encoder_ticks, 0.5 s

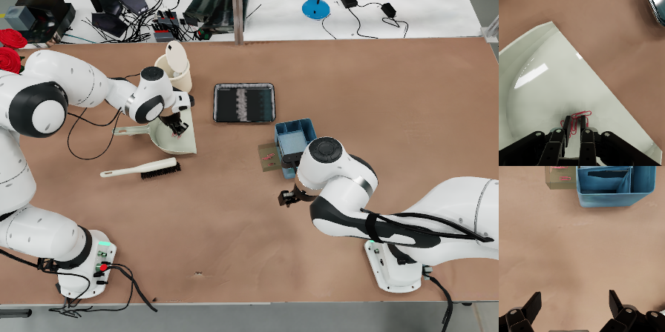R joints 39 -32 33 -161 24 131 42, 113 -196 186, 0 -1 -100, 19 -98 1, 88. L joints -18 28 -12 -127 11 153 -6, 476 256 18, -2 -1 -100, -52 -85 2, 17. Camera -192 -29 1141, 41 -1 -91, -2 -100 0
2497,1686,2425,215,2321,3537,2529,88,1844,2365,1908,600,2173,3786,1982,17

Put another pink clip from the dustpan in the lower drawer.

2497,1686,2425,215,2321,3537,2529,89,1837,2372,1916,603,2193,3788,1974,0
